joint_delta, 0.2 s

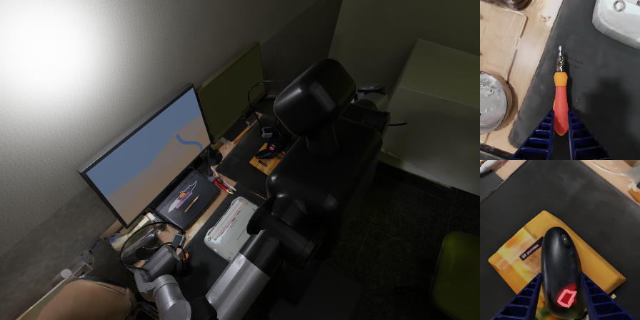R joints -2 -69 20 -108 -73 47 -118, 324 -310 63, 34 37 -87, 73 -68 -1, 50. L joints -11 72 -32 -96 84 50 146, 298 335 33, 14 -35 -93, -92 -39 1, 19. Camera -100 503 1153, 37 -50 -79, -81 -59 -1

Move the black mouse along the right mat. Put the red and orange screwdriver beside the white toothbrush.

R507480483475490508515458 L512541521454519507478481
